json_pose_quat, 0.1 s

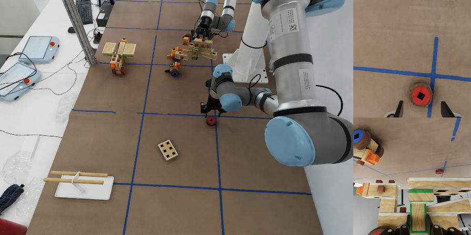R 307 66 216, 24 93 -28, -96 27 4, 31. L 229 440 63, 0 0 -100, -100 -7 0, 65. Camera 385 1124 1007, 2 -57 -82, -100 -4 0
{"right": {"position": [0.307, 0.066, 0.216], "rotation": [0.468, -0.476, 0.643, 0.375], "gripper": 0.031}, "left": {"position": [0.229, 0.440, 0.063], "rotation": [0.002, -0.731, 0.683, 0.000], "gripper": 0.065}}

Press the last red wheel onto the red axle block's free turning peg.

{"right": {"position": [0.307, 0.066, 0.217], "rotation": [0.468, -0.476, 0.644, 0.374], "gripper": 0.000}, "left": {"position": [0.228, 0.439, 0.030], "rotation": [0.003, -0.727, 0.687, 0.001], "gripper": 0.066}}
